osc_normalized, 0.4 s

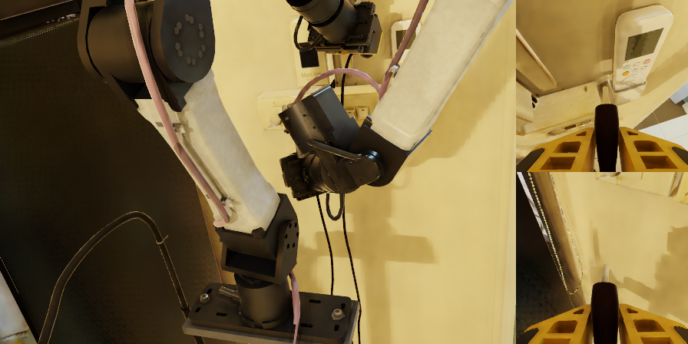R 238 219 1343, 75 52 -40, 58 -82 1, 15. L 351 132 1502, 75 -22 -63, -28 -96 -1, 15. Camera -403 -8 1687, 81 39 -44, 34 -92 -18

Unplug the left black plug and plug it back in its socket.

[0.229, 0.293, 0.092, 0.049, -0.095, -0.395, 1.00, 0.000, 0.000, -0.003, 0.000, 0.005, -0.007, 1.00]
